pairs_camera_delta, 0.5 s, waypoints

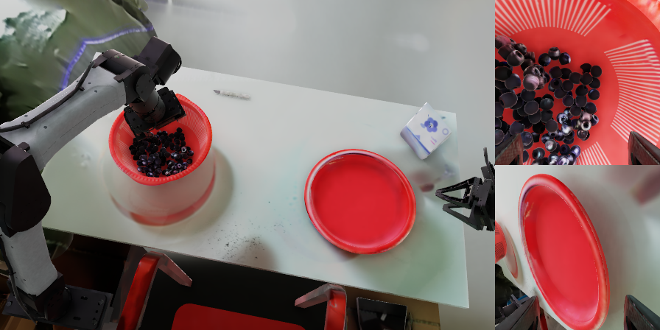R 434 77 820, -69 -6 72, 55 60 58, 56. L -195 -93 855, 2 23 97, 87 -48 9, 69. Camera 857, 2 -43 -90

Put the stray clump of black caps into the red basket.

R: position x=-1 y=+0 z=-1 rotation rx=-0.2 ry=-0.1 rz=+0.2 grip=+1 | L: position x=-68 y=-35 z=-74 rotation rx=+3.6 ry=+1.6 rz=-1.3 grip=+1
